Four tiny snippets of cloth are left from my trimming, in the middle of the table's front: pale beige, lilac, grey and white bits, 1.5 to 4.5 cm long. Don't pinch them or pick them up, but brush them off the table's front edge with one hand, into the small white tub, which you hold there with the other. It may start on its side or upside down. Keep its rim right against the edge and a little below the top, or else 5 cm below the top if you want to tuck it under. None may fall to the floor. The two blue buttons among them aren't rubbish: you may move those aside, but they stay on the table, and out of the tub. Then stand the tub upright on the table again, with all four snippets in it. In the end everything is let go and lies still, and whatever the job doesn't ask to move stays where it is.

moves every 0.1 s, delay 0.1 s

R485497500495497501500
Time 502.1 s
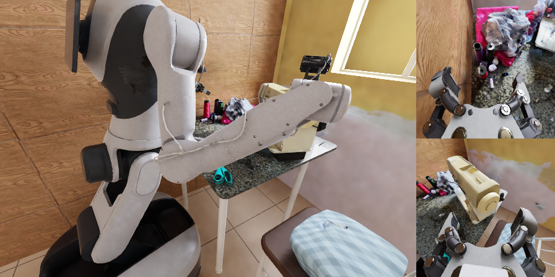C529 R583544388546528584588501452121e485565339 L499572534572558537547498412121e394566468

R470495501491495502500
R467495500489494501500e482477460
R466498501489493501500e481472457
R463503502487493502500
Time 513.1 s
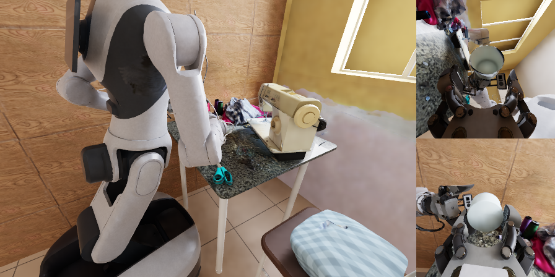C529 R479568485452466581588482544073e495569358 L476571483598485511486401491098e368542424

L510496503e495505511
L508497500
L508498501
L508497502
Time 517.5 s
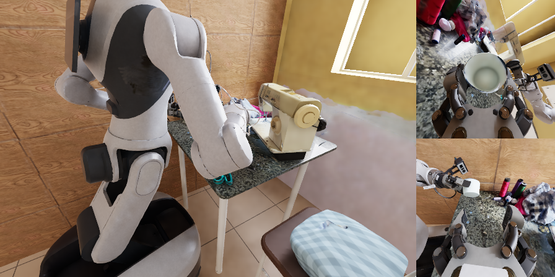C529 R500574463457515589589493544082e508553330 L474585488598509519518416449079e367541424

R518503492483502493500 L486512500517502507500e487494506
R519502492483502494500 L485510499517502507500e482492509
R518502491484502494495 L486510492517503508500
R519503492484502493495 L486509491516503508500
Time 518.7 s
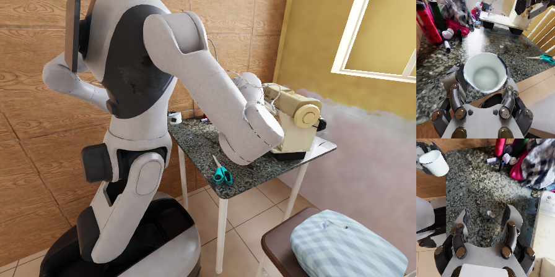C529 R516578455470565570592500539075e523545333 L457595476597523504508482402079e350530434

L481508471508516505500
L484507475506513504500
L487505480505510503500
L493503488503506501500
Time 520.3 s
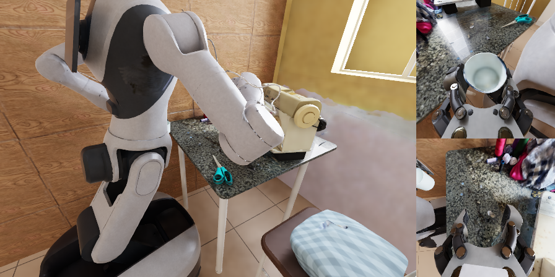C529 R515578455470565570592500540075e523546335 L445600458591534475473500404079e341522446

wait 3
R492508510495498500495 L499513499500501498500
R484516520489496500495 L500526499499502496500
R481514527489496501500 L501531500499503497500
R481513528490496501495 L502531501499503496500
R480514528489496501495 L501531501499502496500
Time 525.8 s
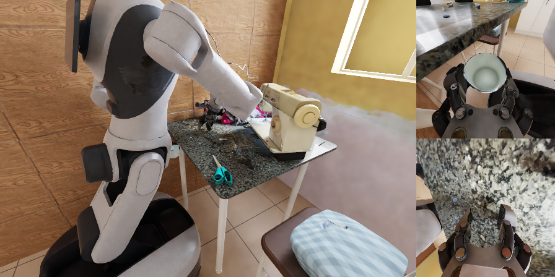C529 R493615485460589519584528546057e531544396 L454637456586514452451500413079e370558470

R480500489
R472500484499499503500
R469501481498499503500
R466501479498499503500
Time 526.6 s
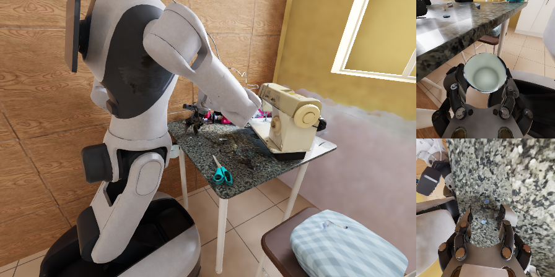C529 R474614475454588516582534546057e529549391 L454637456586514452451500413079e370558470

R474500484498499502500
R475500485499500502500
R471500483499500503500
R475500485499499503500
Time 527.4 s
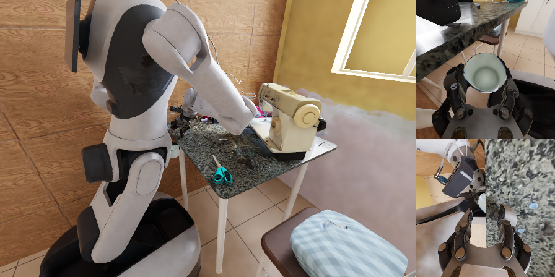C529 R454614463450585514580540544057e525554387 L454637456586514452451500413079e370558470

R481500489
R481500489
R494487490500502500500
R508474491500505500500
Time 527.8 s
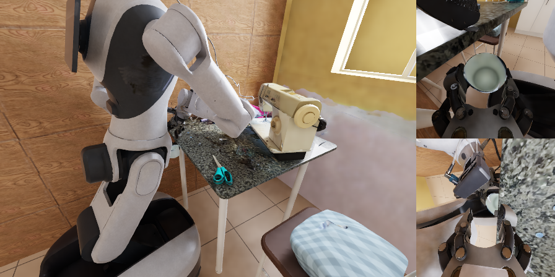C529 R448613459450585514581540543057e523556385 L454637456586514452451500413079e370558470

R511478496500504500500
R521491494500506499500e514491485 L505500490500502500500
R530498490500510499500e516491473 L511500481500503500500
R535501488500512498500 L514498477
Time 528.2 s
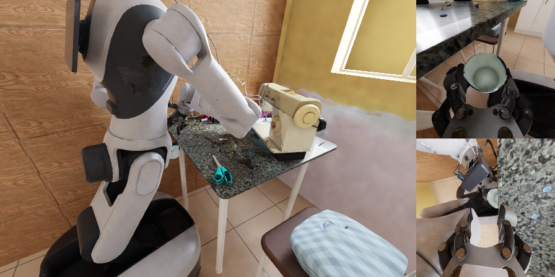C529 R452607457451585517583541537057e527554381 L455638456586514451450500413079e370558469

R534501488500512499500 L513498477499503500500
R534501487500512499500 L512499475499503500500
R533501487500513499500 L512499476500503500500
R533501487500512499500 L514498477
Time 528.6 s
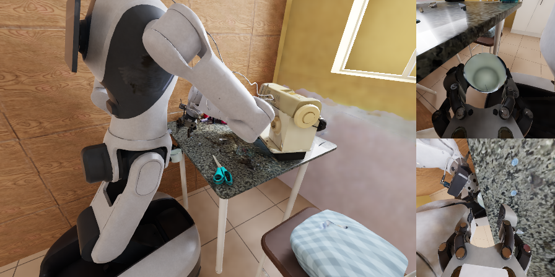C529 R468607452457586527590538520057e532550367 L460638445584514447447500415079e372559466

R531501487500511499500 L512499478500502499500
R527501489500510499500 L510499479499503499500e505503498
R520500491500508499500 L508500485
R516503493500506499500 L505499493
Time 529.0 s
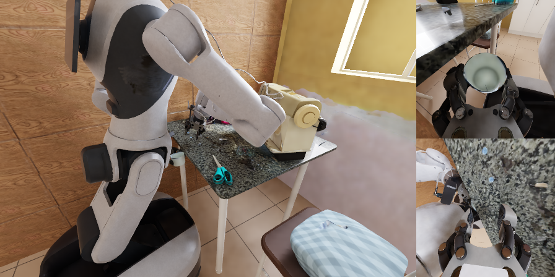C529 R478607448463587533593537508057e534546356 L464637438582514445444500417079e374560464

R512505494500504500500e496500487 L501500498
R509506495499503500500e495501489 L501500499
R507505496499503500500
R506504497500503500500
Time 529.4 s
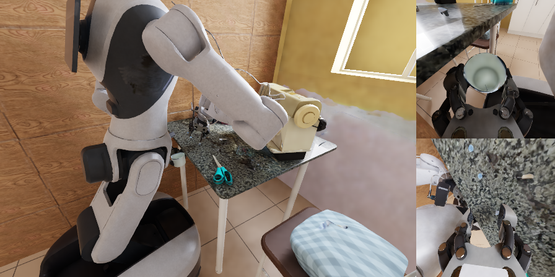C529 R484609446466587535593536501057e533545351 L465637436582514444444500417079e374560464

R506503498
R505503497500502500500
R505503498
R505503497500502500500
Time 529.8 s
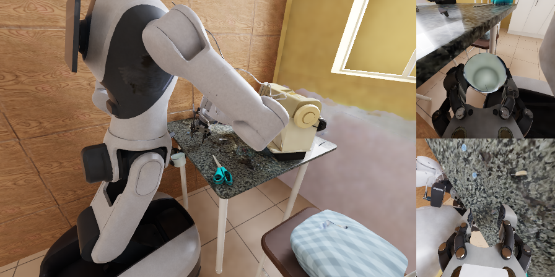C529 R487610445467587537593536498057e533545348 L465637436582513444444500417079e375560464

R503502498
hold
hold
hold
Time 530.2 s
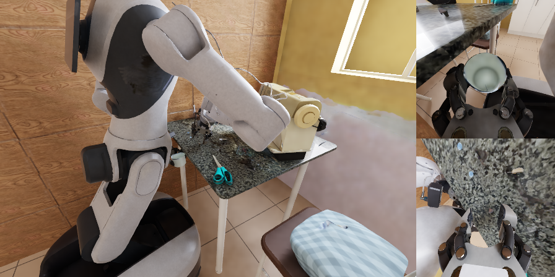C529 R488611445468587537593536497057e532545347 L465637436582513444444500417079e375560464

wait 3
R498506501
R496512501
R487510500499500501500
R479504500499500502500
R472500501500499503500
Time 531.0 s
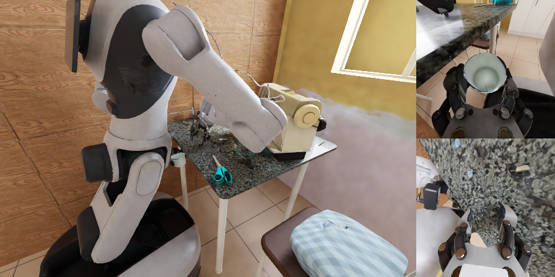C529 R486614445468587537593536496057e531546348 L465637436582513444444500417079e375560464

R468499501501497503500
R464499499500492503500
R462499497500487503500
R467499496500485502500
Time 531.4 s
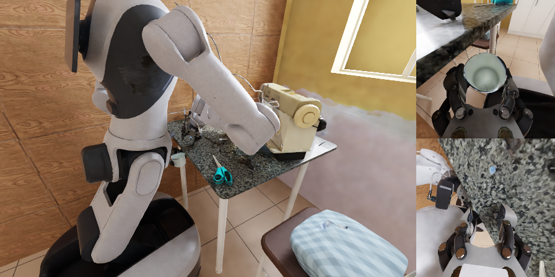C529 R474614445464586535592539500057e529550351 L465637436582513444444500417079e375560464

R474499495500484501500e495508513
R479499494500484500500e496507512
R481500494500484500500
R483500494500488500500
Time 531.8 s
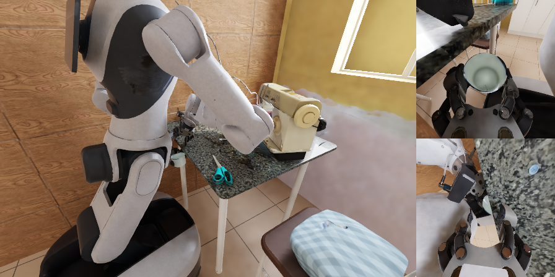C529 R462614442454585525588541523057e528553357 L465637436582513444444500417079e375560464

R485500494500492500500
R500486501501494499500
R516472511501495499500
R528479520502496498500
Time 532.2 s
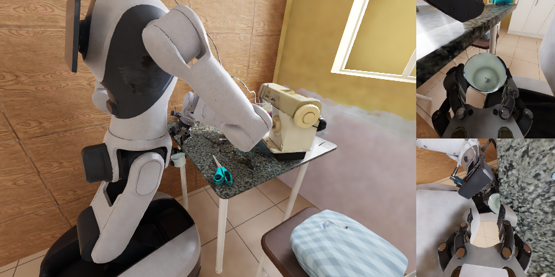C529 R458612440452585519585541532057e528553360 L465637436582513444444500417079e375560464

R533493522502496497500
R533501520501496497500
R533501521502496497500
R533500521502495497500
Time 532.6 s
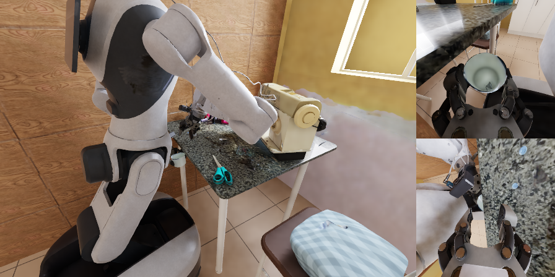C529 R471607448453586518584538539057e533549365 L465637436582513444444500417079e375560464

R533500520501496497500
R533500520501496497500
R531500520501496497500
R528500518501497497500
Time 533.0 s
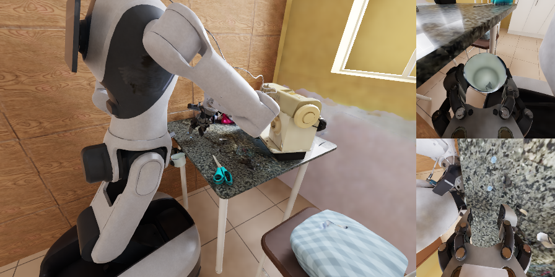C529 R484608456455588516582534545057e535546370 L465637436582513444444500417079e375560464

R519500513501497498500
R515502510e507489511
R513504509500498499500e507489510
R514505507
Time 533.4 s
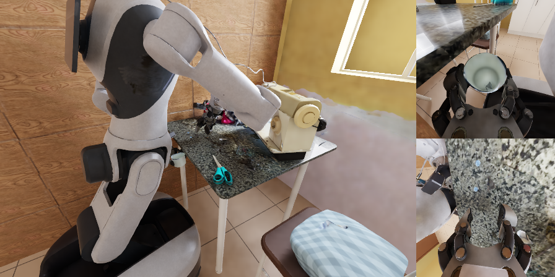C529 R491608460455588516581533548057e537544374 L465637436582513444444500417079e375560464

R509504506500498499500
R507504505
R505503505
R505502504501499499500
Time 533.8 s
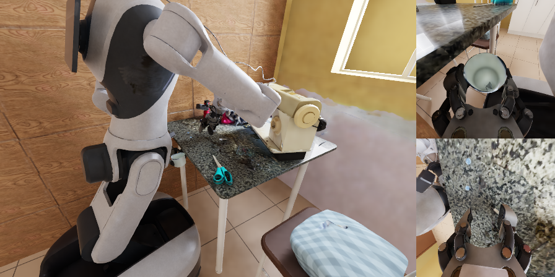C529 R495610463457589515581531550057e538542377 L465637436582513444444500417079e375560464

R504502504e504493505
R505502503e505492505
R506502502
R503501502
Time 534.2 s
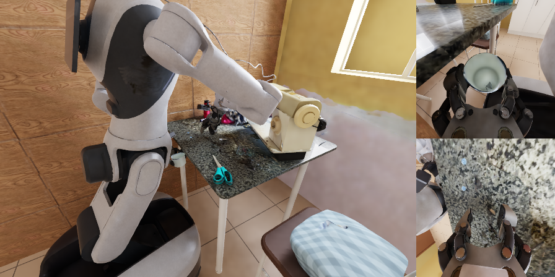C529 R498611464457589516581530550057e539541378 L465637436582513444444500417079e375560464

hold
hold
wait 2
R499506500
R499512499
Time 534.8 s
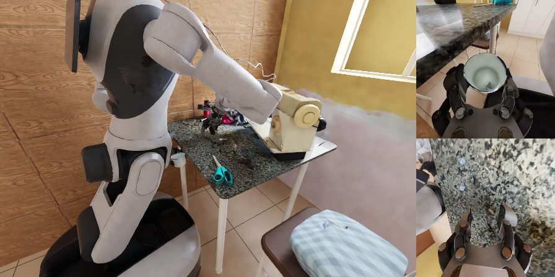C529 R498611464457589515581530551057e539540379 L465637436582513444444500417079e375560464

R491510493499499501500
R483505488
R477501484498499502500
R474501480498498502500
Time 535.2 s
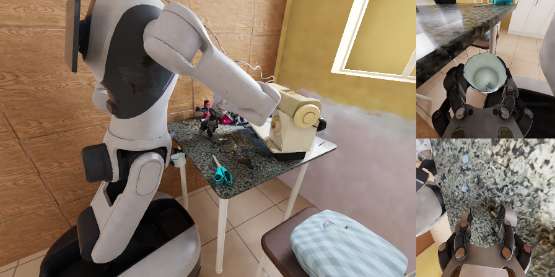C529 R494614462456589515580531551057e538542377 L465637436582513444444500417079e375560464

R471501478498498502500
R469501477498499503500
R479501483
R479501484498501502500
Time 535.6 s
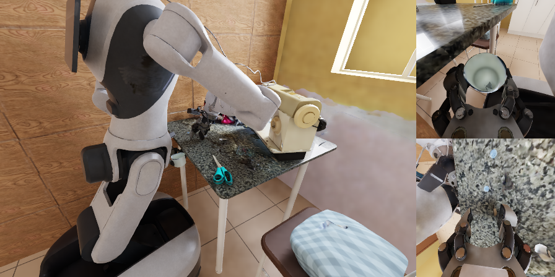C529 R483614455453587512578535552057e537544374 L465637436582513444444500417079e375560464

R474500481498502502500
R478500484
R478500484499501502500
R474500483498503502500
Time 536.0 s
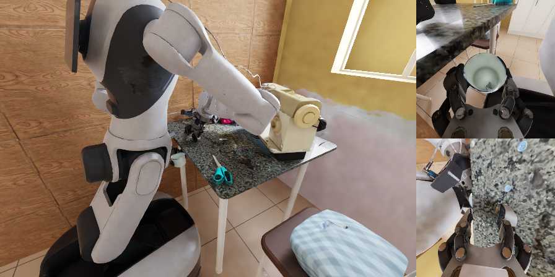C529 R474614449451586511578538550057e536546371 L465637436582513444444500417079e375560464

R472500481498503502500
R476500485499503502500e490511488
R480501487e490510489
R482501489499503501500
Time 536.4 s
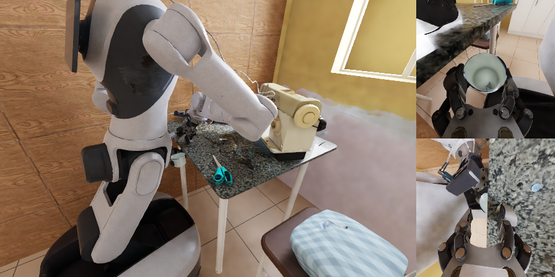C529 R464614443449585512579540546057e533549367 L465637436582513444444500417079e375560464

R484500490
R484500489
R501486496500501499500
R517472503501502498500
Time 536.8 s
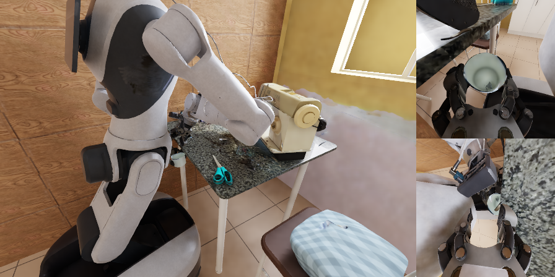C529 R458613439449585513580541544057e531550365 L465637436582513444444500417079e375560464

R531480511502504497500
R536495511502504497500
R536502509501504497500
R536502510501504497500
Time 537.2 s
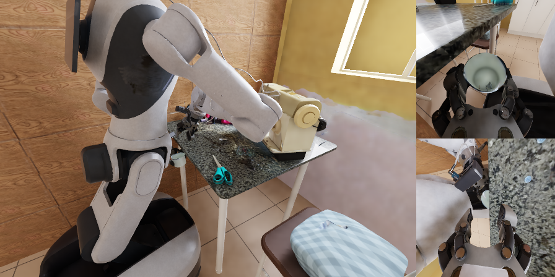C529 R467607442452586516582538542057e535547363 L465637436582513444444500417079e375560464

R537501511501504497500
R536501511501504497500
R536501511501504497500
R537501511501505497500
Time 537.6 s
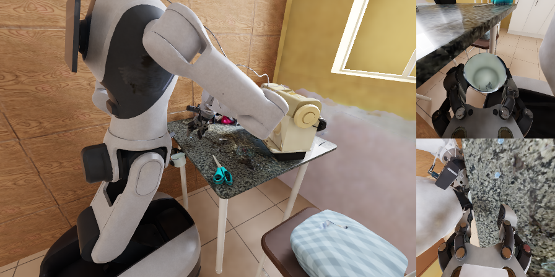C529 R482607447456588520586534538057e537543361 L465637436582513444444500417079e375560464

R536501511501505496500
R536501510501504497500
R537500510501504497500
R537501510501504497500
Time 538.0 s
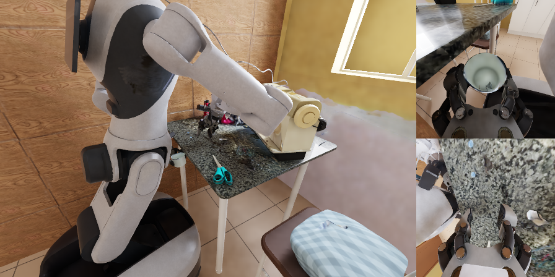C529 R496608451461589524589530533057e539541360 L465637436582513444444500417079e375560464

R535500511501504497500
R534501510500504497500e500500502
R530500509501503497500e500501502
R520501506501503498500
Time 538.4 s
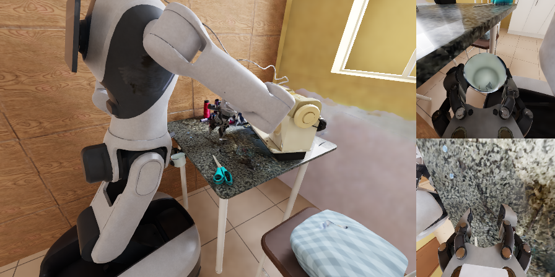C529 R509608454465590526592527530057e540539361 L465637436582513444444500417079e375560464

R516504505
R515505505
R513505504500502499500
R510504504
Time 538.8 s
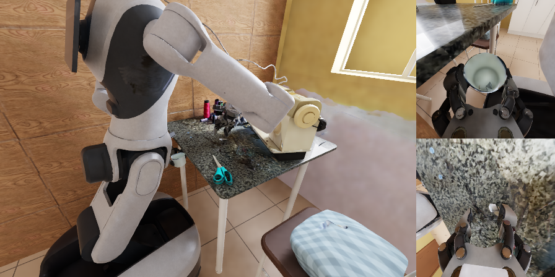C529 R516609456467590527593525527057e540539362 L465637436582513444444500417079e375560464

R509503503
R508502503501501499500
R507502503
R506503501
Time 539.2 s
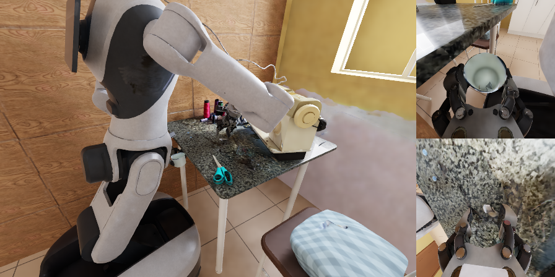C529 R520611458469591529594524526057e540539362 L465637436582513444444500417079e375560464

R507503501
R505502502500501499500
R503500502
hold
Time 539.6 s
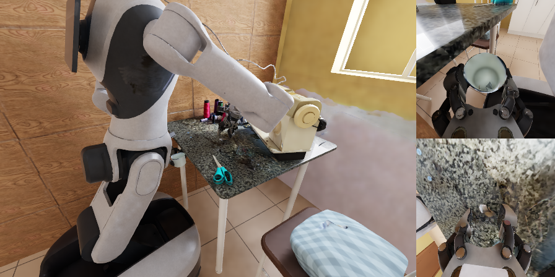C529 R522612458469591529594524525057e540539363 L465637436582513444444500417079e375560464

hold
hold
R500506502
R498512504
R487510499499500501500
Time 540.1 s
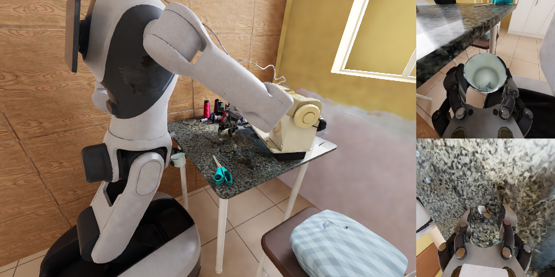C529 R522613459470591529594523525057e540540363 L465637436582513444444500417079e375560464

R477505494499499503500
R469502491499500504500
R466501489498501505500
R462500488498500505500
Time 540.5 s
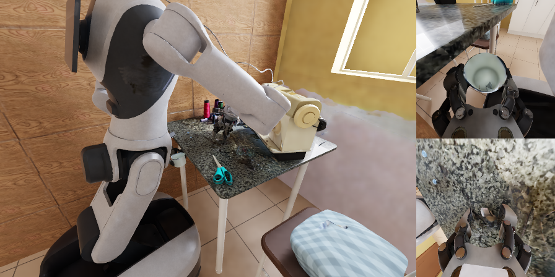C529 R515615458468590529594525524057e539542363 L465637436582513444444500417079e375560464

R463501487499500504500
R472502489e491510492
R473502490499499502500e490511494
R467500490498499503500
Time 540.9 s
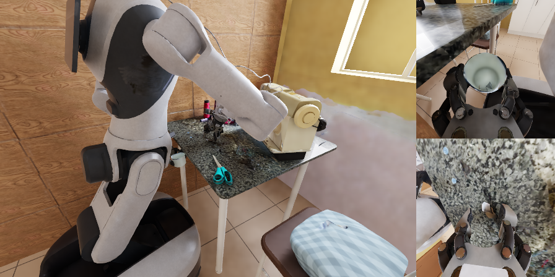C529 R501614454464589528592530524057e536544360 L465637436582513444444500417079e375560464

R470500491499499503500
R471501490499498503500
R467501489499498503500
R471500491499498502500
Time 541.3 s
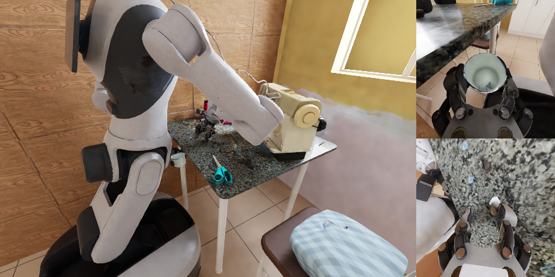C529 R489614451460588526591534524057e533547359 L465637436582513444444500417079e375560464

R472500491499498502500
R474500491499498502500
R475501490499497503500
R481501492499498502500e492508497
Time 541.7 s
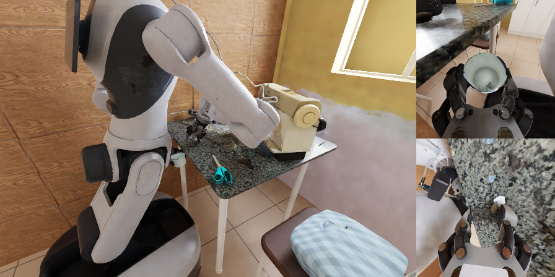C529 R478614448457587525589537526057e531550359 L465637436582513444444500417079e375560464

R485501494499498501500e492507498
R486500495
R489500496499499501500
R490500495
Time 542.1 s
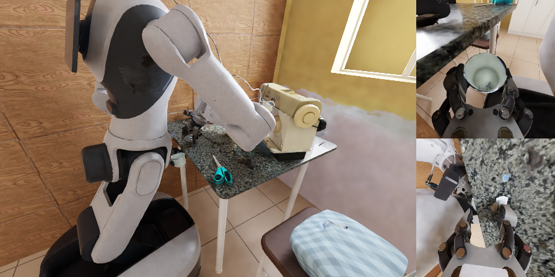C529 R473614446455586523588538528057e529552358 L465637436582513444444500417079e375560464

R492500496500499501500
R492501496
R492501496499499501500
R492501496
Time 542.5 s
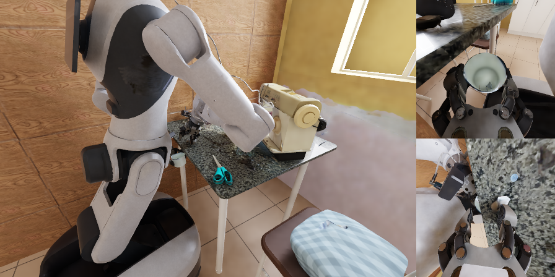C529 R470614445454586523587539529057e529552358 L465637436582513444444500417079e375560464

R494501497
R497501497
R498501498
R499501498
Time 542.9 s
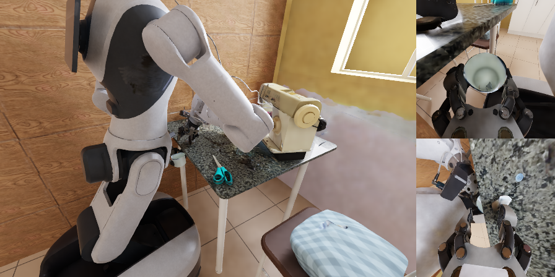C529 R468614445454586522587539529057e528553359 L465637436582513444444500417079e375560464

R499501498
R499501498
R499500498
hold
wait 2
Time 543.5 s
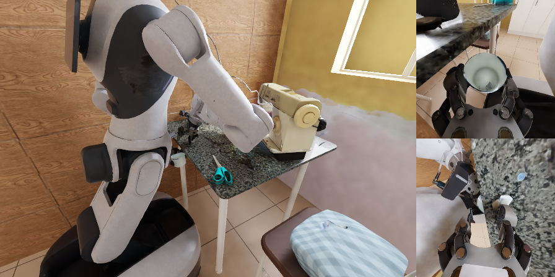C529 R468614444454586522587540529057e528553359 L465637436582513444444500417079e374560464

R504490506500502500500 L493500511
R508481510500503500500 L488500521
R509477514502503499500 L487501524
R505486509 L493501514
R504497509501502499500 L498501506
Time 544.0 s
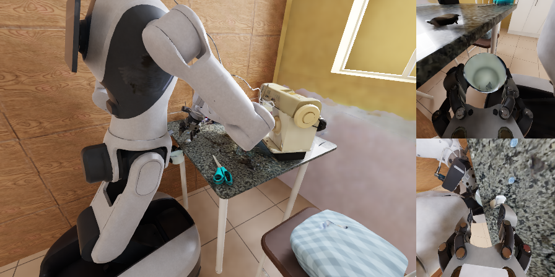C529 R471608447455586524588539526057e529552360 L462637442582513444444500417079e373560467

R506503510500503499500 L500500502
R507504511501503499500
R506503510
R505503509501502500500
